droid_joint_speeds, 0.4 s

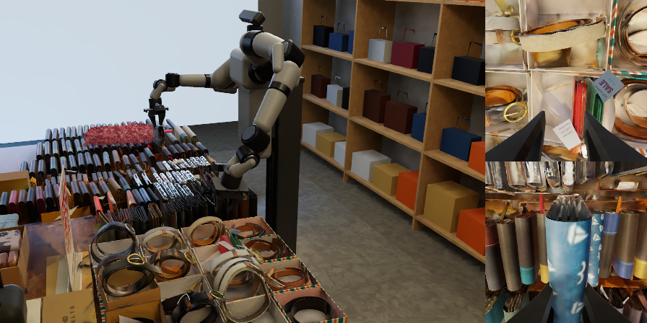R joints 43 70 56 -133 -4 5 -95, 357 -370 204, -2 15 -99, 100 5 -1, 19. L joints -56 90 -88 -77 3 -33 -31, 301 489 186, 19 -24 -95, -98 -3 -19, 34. Torso joints 706. Base. Camera 668 1793 830, -29 -89 -34, -95 31 0

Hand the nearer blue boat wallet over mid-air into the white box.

[-0.11, 0.18, -0.18, -0.06, 0.75, 0.24, 0.28, 1.00, 0.12, -0.15, 0.17, 0.12, 0.60, -0.44, -0.49, 0.56, 0.000, 0.000, 0.000, 0.000]
